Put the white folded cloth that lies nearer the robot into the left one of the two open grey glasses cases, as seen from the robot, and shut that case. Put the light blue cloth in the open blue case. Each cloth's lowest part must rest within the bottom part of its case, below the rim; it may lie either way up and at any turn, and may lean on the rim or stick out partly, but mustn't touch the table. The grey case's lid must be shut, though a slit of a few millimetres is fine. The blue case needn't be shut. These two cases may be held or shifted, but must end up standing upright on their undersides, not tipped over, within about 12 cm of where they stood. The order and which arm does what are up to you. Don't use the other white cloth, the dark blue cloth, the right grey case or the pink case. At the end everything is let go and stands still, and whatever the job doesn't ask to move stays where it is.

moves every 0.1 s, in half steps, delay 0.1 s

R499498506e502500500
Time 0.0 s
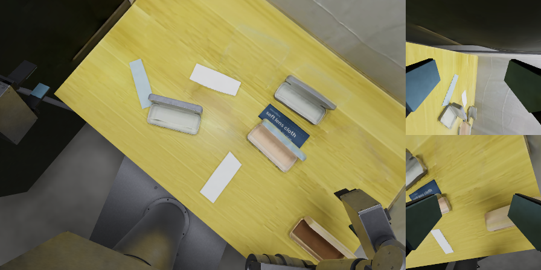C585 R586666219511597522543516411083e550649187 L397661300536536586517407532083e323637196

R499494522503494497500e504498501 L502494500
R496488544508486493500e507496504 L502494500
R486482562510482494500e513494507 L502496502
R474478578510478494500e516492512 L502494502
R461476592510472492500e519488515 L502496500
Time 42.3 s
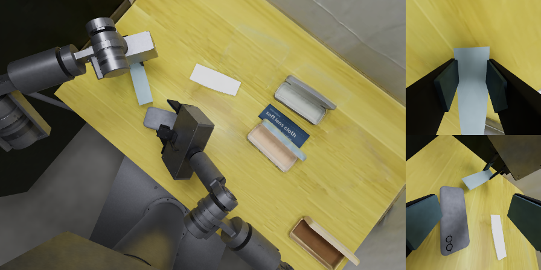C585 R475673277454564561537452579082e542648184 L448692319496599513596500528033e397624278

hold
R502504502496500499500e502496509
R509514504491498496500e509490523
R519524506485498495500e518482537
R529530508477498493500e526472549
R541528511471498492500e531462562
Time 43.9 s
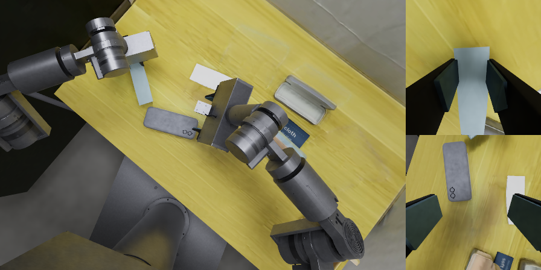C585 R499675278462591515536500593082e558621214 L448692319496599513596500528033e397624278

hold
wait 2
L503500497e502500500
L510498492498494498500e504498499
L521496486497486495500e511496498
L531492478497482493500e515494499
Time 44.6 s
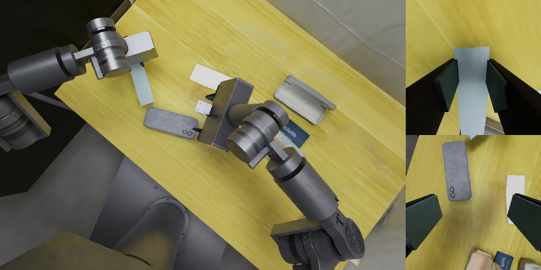C585 R499675278462591515537500593082e558621214 L449692318497599512595500532033e398624278

L539490472498478491500e517492498
L545488465496472491500e521492497
L550486460494470490500e526488495
L555486457494468490500e528486496
L553484454493466492500e530486496
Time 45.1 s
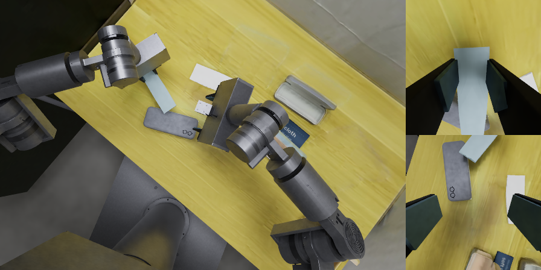C585 R499675278462591515537500593082e558621214 L460689309502600507583495556033e402622277

L552482452492466492500e528486494
L550482452492466492500e526486493
L548482449491466494500e528486494
L543484452491468496500e526486493
L539486455493470496500e524486493
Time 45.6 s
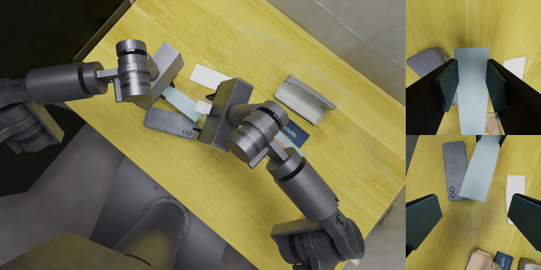C585 R499675278462591515537500593082e558621214 L473685296507600500559496581033e409619275

L536486457493472496500e520488492
L529488463494476499500e518490494
L521490468494480499500e515492495
L515492479496488499500e509494496
L509494488498494500500e507496497
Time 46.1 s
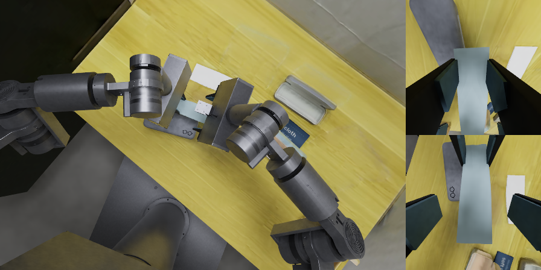C585 R499675278462591515537500593082e558621214 L481682286509600496539500592033e414616274

L505498495e504498499
hold
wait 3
R500502498502500500495
R502502498502502498495
R500502498500502498493
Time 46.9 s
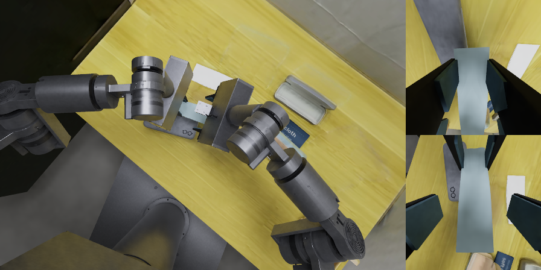C585 R499675278462591515537500593079e559621214 L482681285510599496537500593033e415616273

R500502500500500500493
R500502500500500500493
R500500500500500500493
R500500500500500500493
R500500500500500500493
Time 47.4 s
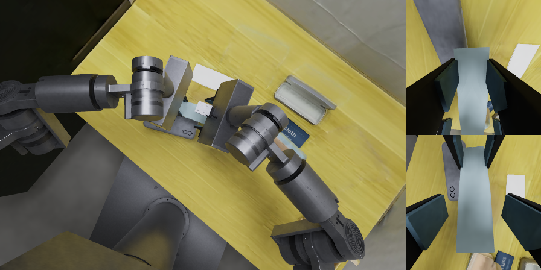C585 R499675278462591516537499593065e559621214 L482681285510599496537500593033e415616273

R500500500500500500493
R498500500500500500493
R500500500500500500493
R500500500500500500493
R500500500500500500493
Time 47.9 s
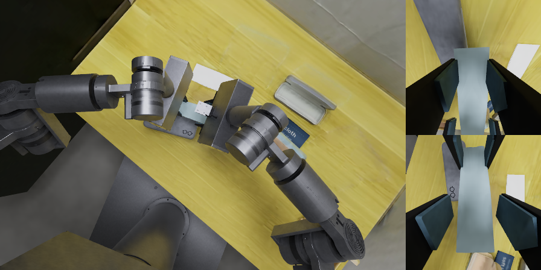C585 R499675278462591516537499593051e559621214 L482681285510599496537500593033e415616273

R500500500500500500493
R500500500500500500493
R500500500500500500493
R500500500500500500493
R500500500500500500493
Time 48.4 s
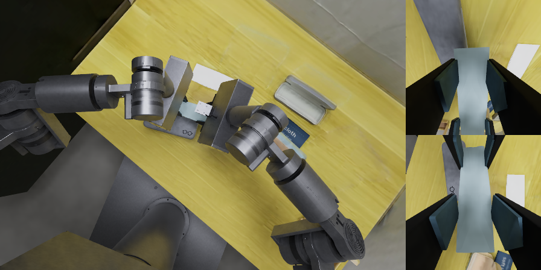C585 R499675278463591516537499593038e559621214 L482681285510599496537500593033e415616273

R500500500500500500493
R500500500500500500493
R500500500500500500493
R500500500500500500493
R500500500500500500495
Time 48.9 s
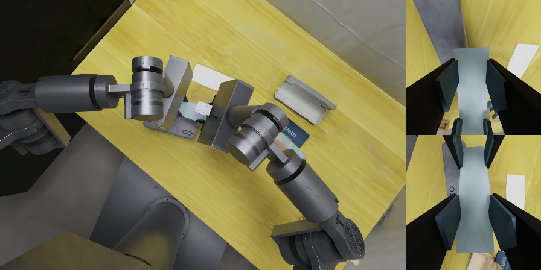C585 R499675278463591516538499593033e559621214 L482681285510599496537500593033e415616273

R500500500500500500506
hold
hold
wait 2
L500500500500500500520
L500500500500500500520
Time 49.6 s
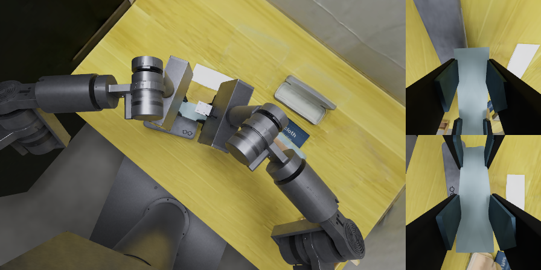C585 R499675278463591516538499593033e559621214 L482681285510599496537500593037e415616273

L500500500500500500511
hold
hold
hold
L498482500500500500529
L498464500500500500529
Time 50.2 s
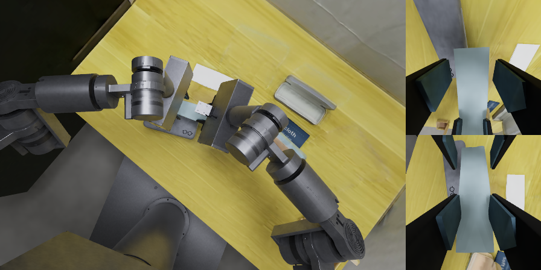C585 R499675278463591516538499593033e559621214 L482681285510599496537500593059e415615274

L502460502500500500515
L502460500
L502476500
L502494500
hold
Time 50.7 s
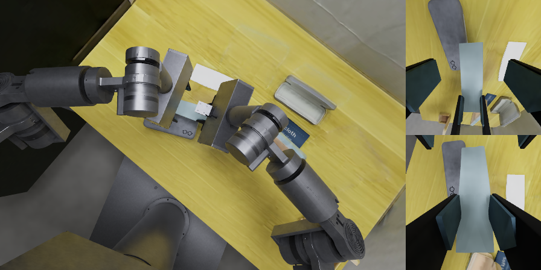C585 R499675278463591516538499593033e559622213 L483672285510599496537500593081e415612276

hold
R498502498502498502500e501508494
R493506492507496508500e501530478
R491510486514496511500e499558457
R500514482519498515500e497578432
R521518480523502515500e493590410
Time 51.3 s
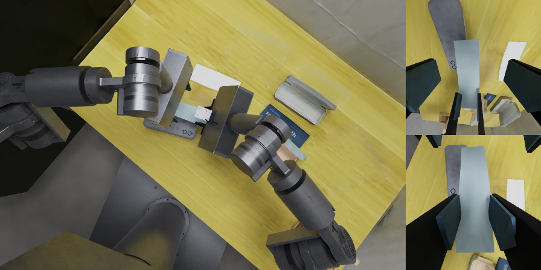C585 R498676276457587522535494593033e558630206 L483672285510599496537500593081e415612276

R552522479526512514500e488594389
R590528471525522508500e484590371
R628536457523532499500e480576360
R655544440517536489500e476560357
R665548420510536482500e474542367
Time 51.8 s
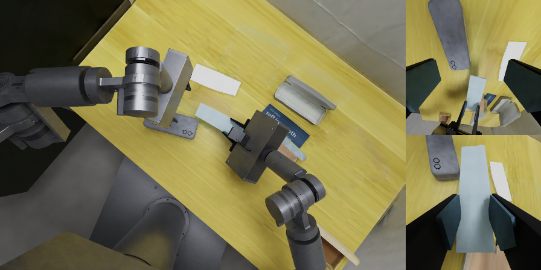C585 R522683269460577550551474582033e555652177 L483672285510599496537500593081e415612276

R655540411504534480500e475526382
R621532418500528484500e481514412
R573518447499516487500e489506446
R525508479499504496500e496502481
R505502497
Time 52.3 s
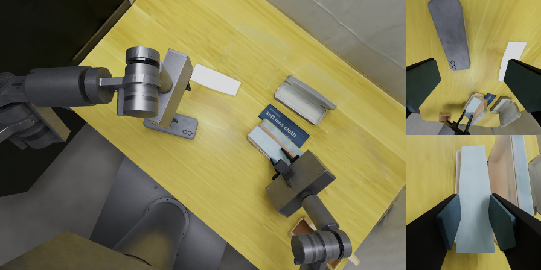C585 R553691251484580558564463567033e550658153 L483672285510599496537500593081e415612276

hold
hold
hold
R500502500
R502504500
R502504500
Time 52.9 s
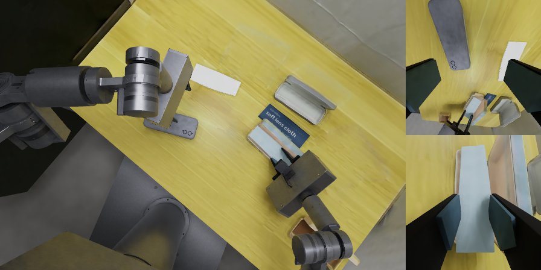C585 R553691251484580559564463567033e550658152 L483672285510599496537500593081e415612276

R502504500
R502504500e515500495
R504504501e518500494
R504504501
R502504500
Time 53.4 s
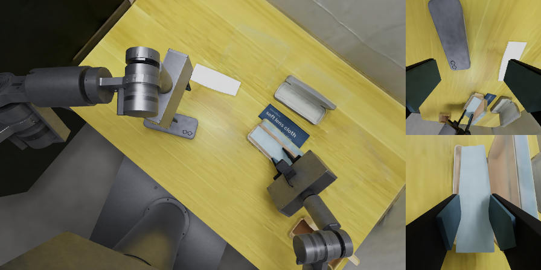C585 R554692252484580559564463567033e552658152 L483672285510599496537500593081e415612276

R502504500
R502504500
R502504500
R502504500
R503504503
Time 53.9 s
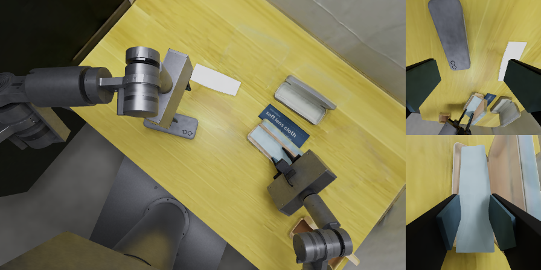C585 R554693252484580559564463567033e553658152 L483672285510599496537500593081e415612276

R503504503
R502504500
R502504500e511500494
R502504500e511498496
R502504500
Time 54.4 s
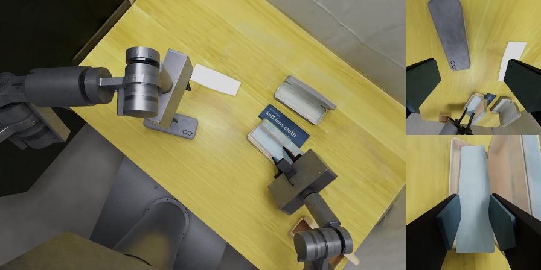C585 R555694252484580559564463567033e554658151 L483672285510599496537500593081e415612276

R502504502
R502504502
R502504500
R502504502
R502506502
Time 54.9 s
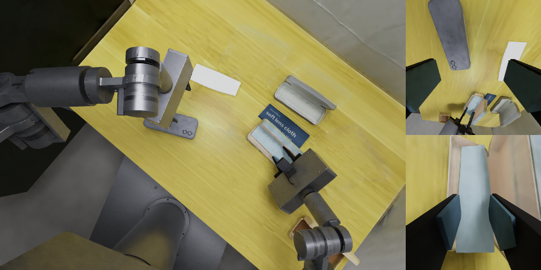C585 R555695253484580558564463567033e554658151 L483672285510599496537500593081e415612276

R502504502
hold
hold
hold
hold
R500500500500502500514
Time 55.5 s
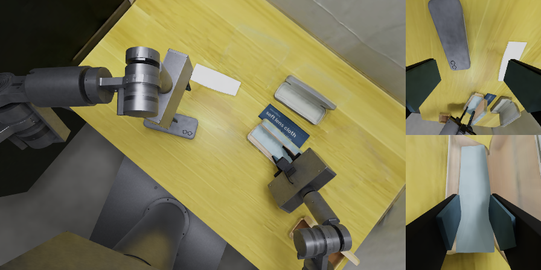C585 R555696253484580558564463568033e555658152 L483672285510599496537500593081e415612276

R500500500500502500508
hold
hold
hold
hold
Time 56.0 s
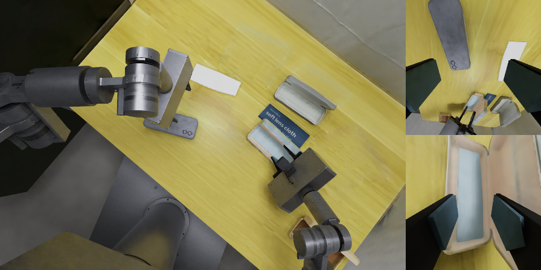C585 R555696253484580559564463567041e554658152 L483672285510599496537500593081e415612276

hold
R495486493
R489470487
R483450484
R481436484
R485432486502500500540
R490434490500500500540
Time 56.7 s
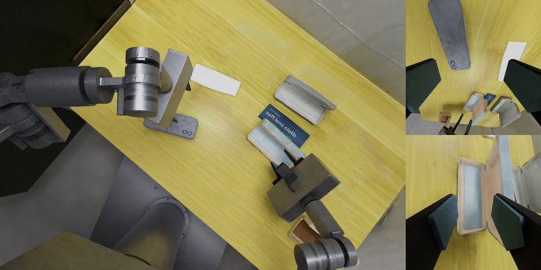C585 R552685249485580558565463567048e553658153 L483672285510599496537500593081e415612276

R497448497500500500527
R499460504502500498508
R500480502
R500494502
hold
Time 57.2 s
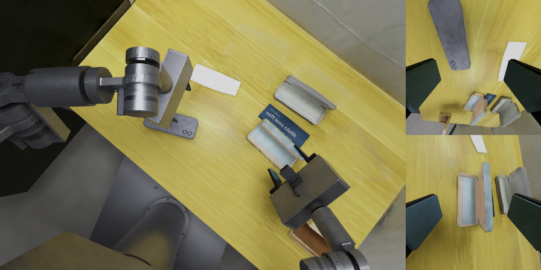C585 R551674248485579559564462567081e553657158 L483672285510599496537500593081e415612276

hold
hold
hold
hold
hold
